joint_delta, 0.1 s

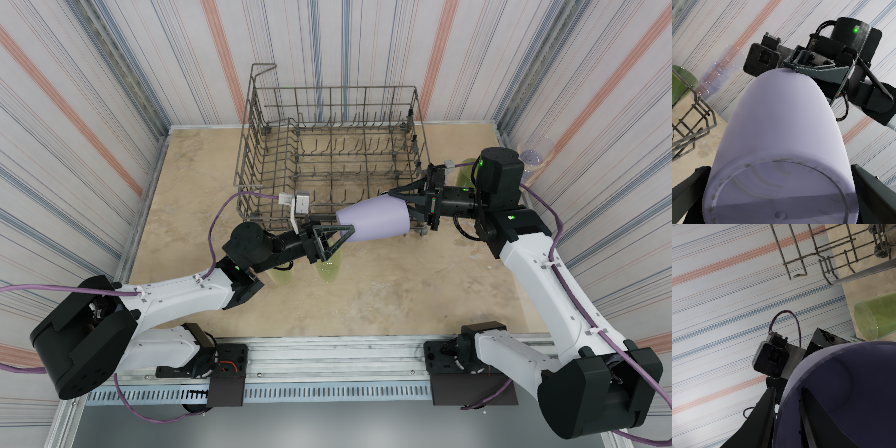R joints 8 61 49 -13 -66 84, 253 -117 307, 25 95 -17, -33 -8 -94, 14. L joints -47 74 26 56 25 -49, 210 -23 271, 31 -94 12, -70 -14 70, 69. Camera -112 -5 845, 49 0 -87, -1 -100 -1

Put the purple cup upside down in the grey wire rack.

R500500500500500500518 L502498501500501497460
